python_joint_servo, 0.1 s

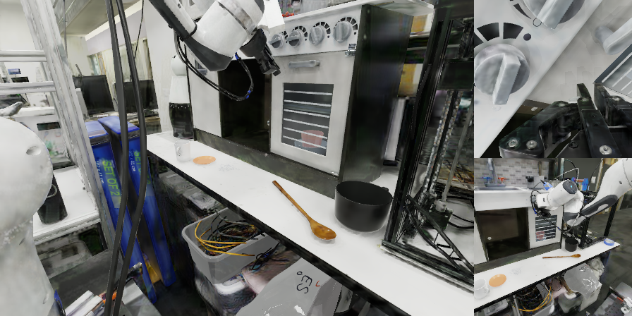R joints 28 5 -23 -118 -57 175 -64, 721 118 380, 83 -2 -55, -47 -56 -68, 13. Camera 63 -335 384, 67 65 -35, 69 -73 -3
arm.servo_j([0.490, 0.087, -0.409, -2.053, -0.996, 3.062, -1.119])
arm.gripper.move(0.013)

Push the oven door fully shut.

arm.servo_j([0.513, -0.132, -0.381, -2.214, -1.029, 2.963, -1.129])
arm.gripper.move(0.053)
